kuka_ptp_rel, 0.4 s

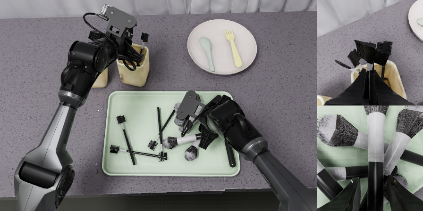R joints 27 101 -83 -11 57 -32, 391 -130 53, 37 -1 -93, 83 -45 34, 30. L joints -19 127 -138 -2 56 12, 570 95 169, 71 -25 -65, -44 -89 -14, 4. Camera 8 -2 857, 47 1 -88, 1 -100 -1

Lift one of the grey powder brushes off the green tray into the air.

R: PTP_REL {A1 -0.06, A2 -0.03, A3 -0.02, A4 0.02, A5 0.06, A6 -0.04}
R: GRIP(29.4)
L: PTP_REL {A1 0.03, A2 2.10, A3 0.40, A4 0.21, A5 0.19, A6 -0.05}
L: GRIP(0.0)
